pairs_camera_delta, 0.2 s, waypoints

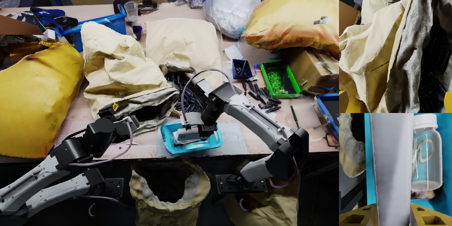R 124 70 821, -22 56 80, -15 -83 54, 24. L -180 15 760, 26 -53 81, 45 81 38, 84. Camera 926, -2 -50 -87

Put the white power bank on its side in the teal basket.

R: position x=+0 y=+0 z=+0 rotation rx=+0.0 ry=-0.1 rz=+0.1 grip=-24 | L: position x=+1 y=+9 z=+12 rotation rx=-2.8 ry=-1.6 rz=+1.6 grip=-1
